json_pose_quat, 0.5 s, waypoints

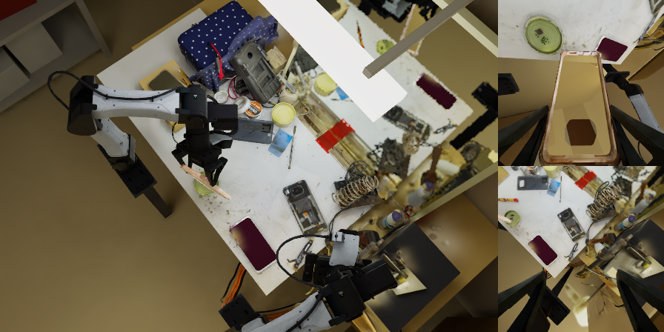R 250 -289 258, 33 36 -87, 71 -70 -2, 97. L 138 89 189, -36 -45 -82, 30 -89 35, 87. Camera 22 -255 1338, 19 24 -95, 79 -62 0
{"right": {"position": [0.250, -0.289, 0.258], "rotation": [0.104, -0.894, -0.371, -0.229], "gripper": 0.097}, "left": {"position": [0.138, 0.089, 0.189], "rotation": [0.212, 0.947, 0.109, -0.215], "gripper": 0.087}}

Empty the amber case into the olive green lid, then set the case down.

{"right": {"rotation": [0.104, -0.893, -0.372, -0.229], "gripper": 0.098}, "left": {"position": [0.158, 0.066, 0.188], "rotation": [0.158, 0.984, -0.057, -0.060], "gripper": 0.080}}
